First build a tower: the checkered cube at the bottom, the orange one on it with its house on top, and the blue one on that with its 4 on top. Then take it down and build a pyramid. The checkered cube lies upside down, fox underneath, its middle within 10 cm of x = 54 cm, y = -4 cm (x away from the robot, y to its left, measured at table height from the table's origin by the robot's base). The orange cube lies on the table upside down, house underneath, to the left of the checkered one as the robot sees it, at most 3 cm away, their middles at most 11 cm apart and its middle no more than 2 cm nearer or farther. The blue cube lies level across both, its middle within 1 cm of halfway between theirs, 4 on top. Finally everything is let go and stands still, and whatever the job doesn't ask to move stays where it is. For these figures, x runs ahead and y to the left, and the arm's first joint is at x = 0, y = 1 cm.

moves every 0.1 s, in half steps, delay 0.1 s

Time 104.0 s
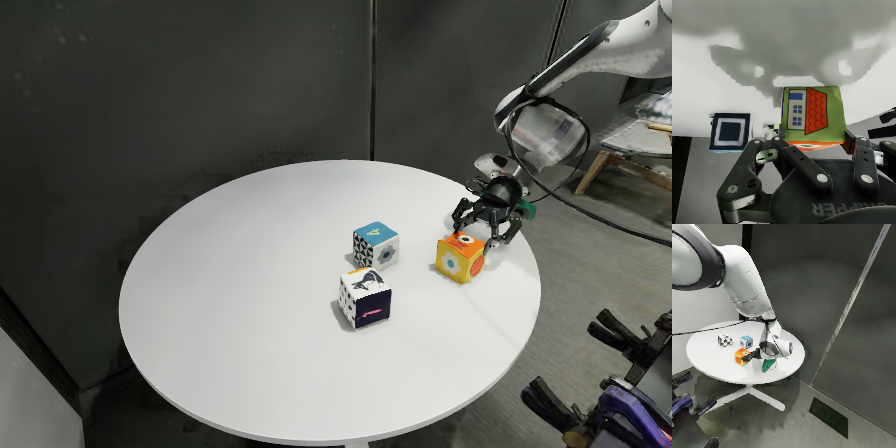C534 R567627407439558446565497424071e634504362

R492510506502500505517
R492502501502500505517
R493492499502500504510
R490464491505500498500
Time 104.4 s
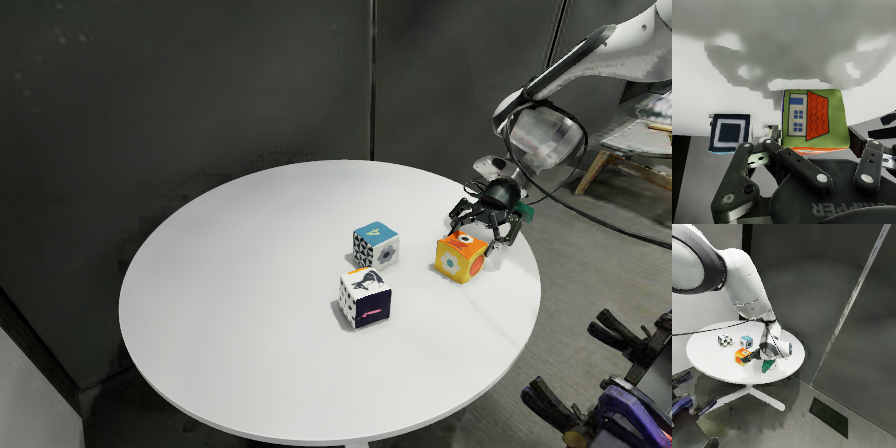C534 R566629406439557446565498424088e634504362

R488438488512502493500
R486426482520502480500
R489418474528502470500
R492430466532502459500
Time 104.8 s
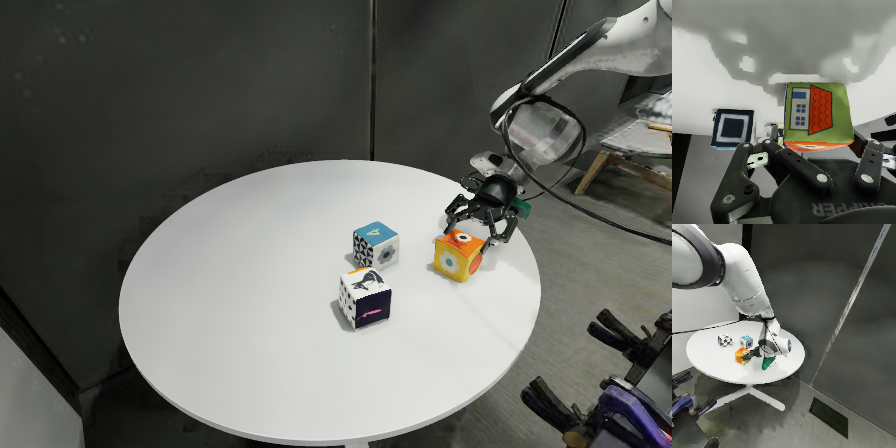C534 R563625407441563450565501424088e632499359

R496444462534502454500
R505462461535502452500
R512472464537502451500
R519478468537504451500
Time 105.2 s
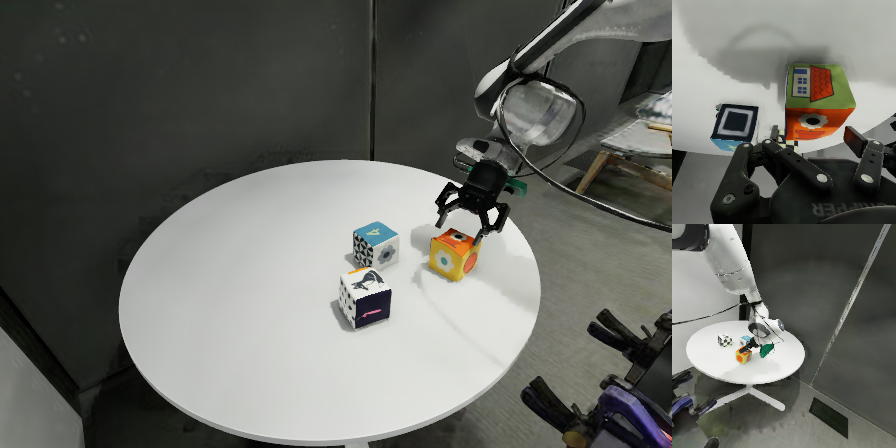C534 R559621405455581462567501425088e624487351

R520480471537506451500
R519478474538506453500
R515476476538506453500
R514474478539506454500
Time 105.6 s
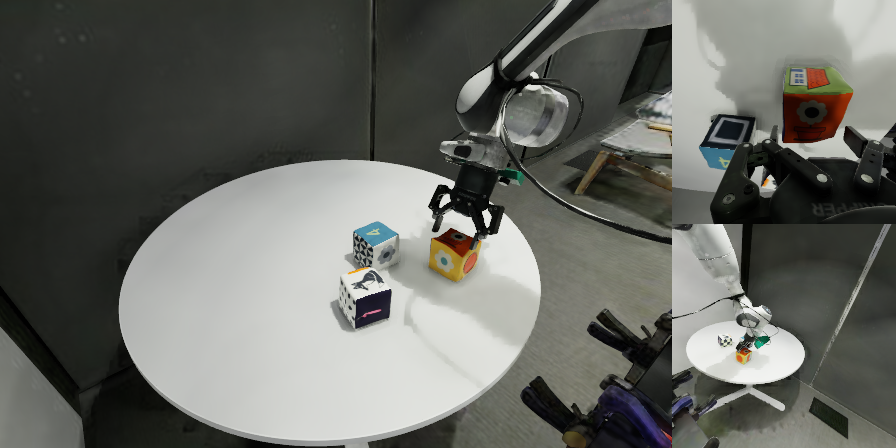C534 R557622403476594478567500426088e616480342

R513472479540506456500
R513470481540506458500
R512470482540508458500
R510470483539508461500
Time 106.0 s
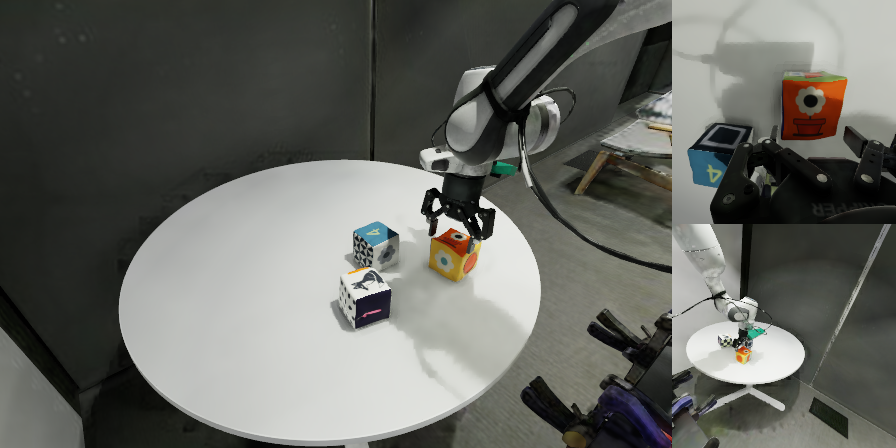C534 R556622401499600496568498427088e606477333

R508472483539508461500
R507472486540508462500
R505474487540508462500
R506476489538508463500
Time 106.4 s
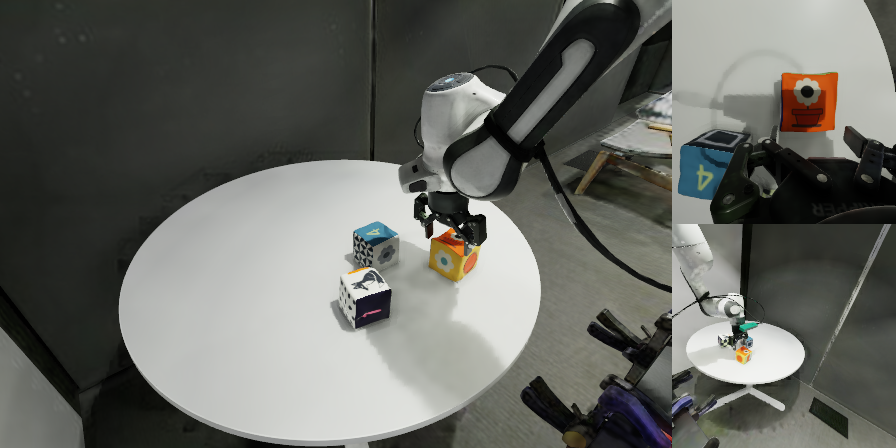C534 R555621400517598514568498427088e598477326

R507480490538508461500
R507484495539508461500
R503486501539508461500
R503492507537508466500
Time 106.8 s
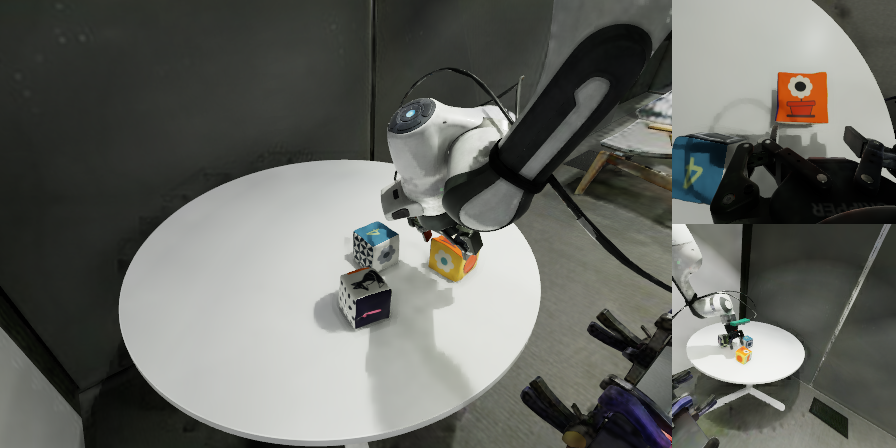C534 R554620397536588530568498427088e589479318

R506498515531508471500
R511502519529508476500
R513496520521508484500
R515496520517508488500
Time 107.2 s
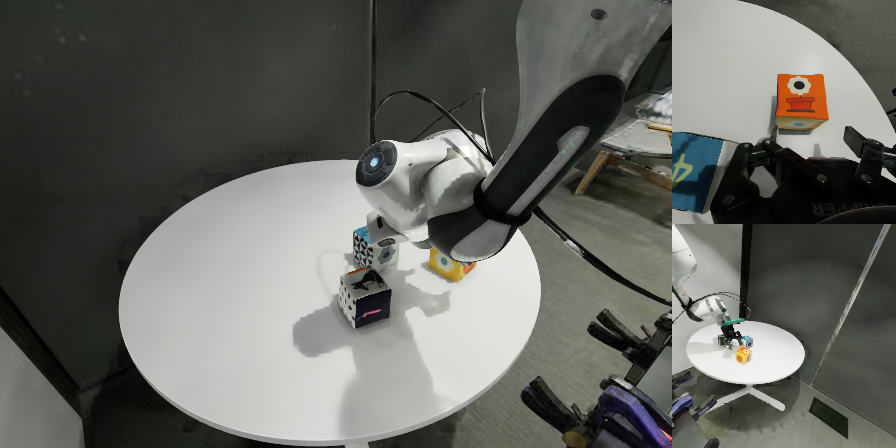C534 R554623397549576542567497426088e580485313

R516494517516508491500
R515490515514506492500
R513488510511506495500
R510484507510506498500
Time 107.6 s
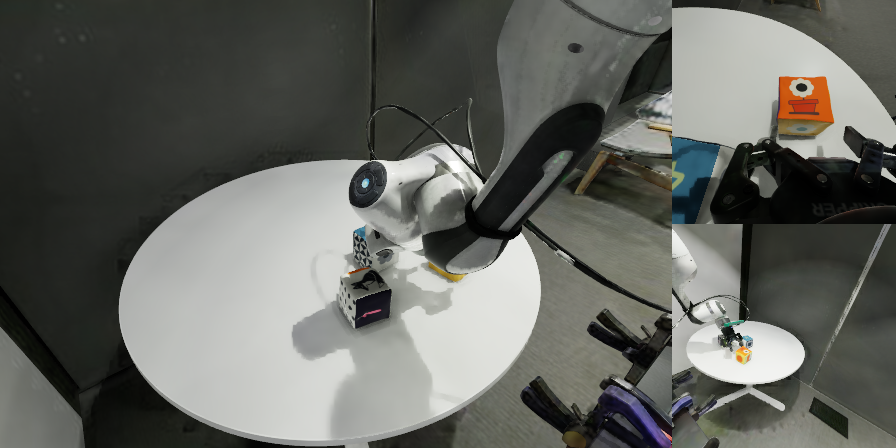C534 R555624398552573544567497426088e577488313

R509480505508506499500
R509478505508506499500
R511478504506506499500
R507480501504506500500
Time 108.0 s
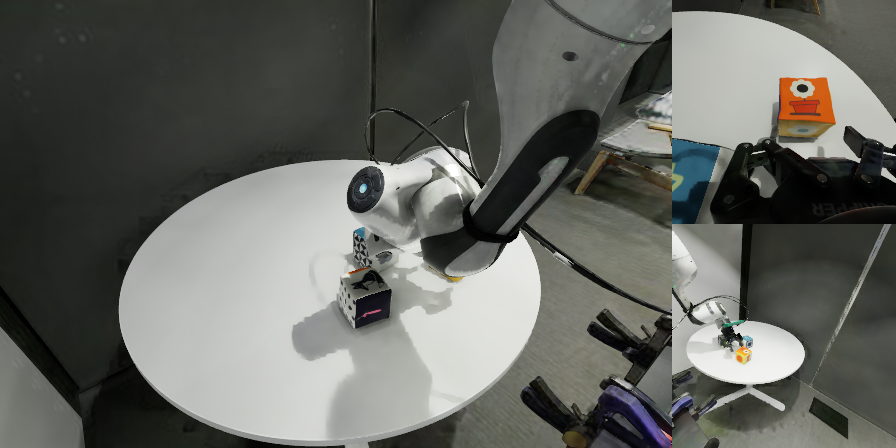C534 R555624399553571546566498425088e577489312

R506486499
R505488496
R502492495
R502494495
